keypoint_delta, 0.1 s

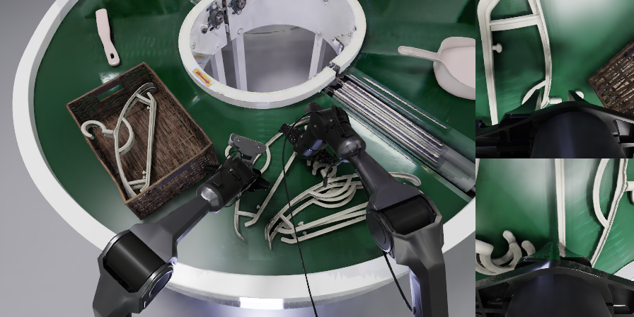R 112 843 473, -19 96 22, -80 -28 54, 6. L -47 814 392, -6 86 51, -94 -22 26, 34. Camera 879, -6 87 48, 100 7 0

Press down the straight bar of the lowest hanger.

R502471499487497508494497502 L500501500502500499502499499
